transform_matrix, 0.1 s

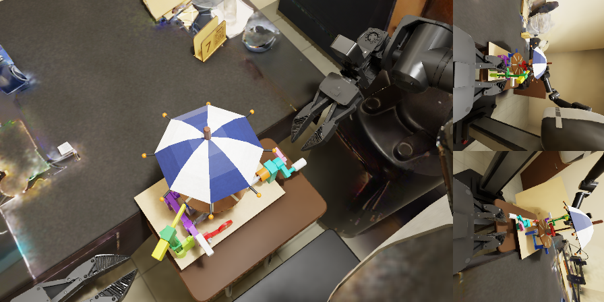R 335 -159 57, -16 86 -48, 97 4 -24, 27. L 291 266 174, 1 -97 -26, -100 -1 0, 19. Camera 134 182 787, 35 -24 -91, -58 -82 0
right matrix: 0.186 0.970 -0.159 0.335 0.504 0.044 0.862 -0.159 0.843 -0.240 -0.481 0.057; gripper: 0.027
left matrix: 0.002 -1.000 0.010 0.291 -0.262 -0.011 -0.965 0.266 0.965 -0.001 -0.262 0.174; gripper: 0.019

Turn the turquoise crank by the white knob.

right matrix: 0.187 0.970 -0.158 0.329 0.502 0.044 0.864 -0.163 0.844 -0.241 -0.479 0.064; gripper: 0.028
left matrix: 0.002 -1.000 0.009 0.291 -0.260 -0.009 -0.966 0.266 0.966 0.000 -0.260 0.174; gripper: 0.020
